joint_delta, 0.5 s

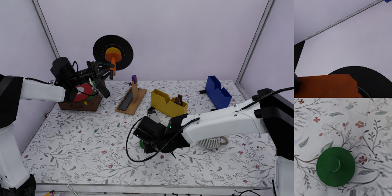R joints 70 112 75 -27 31 48, 235 -9 76, 59 18 -79, 26 -96 -3, 57. L joints -12 106 63 58 56 105, 444 166 298, 37 -92 13, 46 6 -88, 20. Camera -166 -6 654, 76 3 -65, 3 -100 -2

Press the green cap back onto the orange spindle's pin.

R517484450612593449499 L500500500500500500480
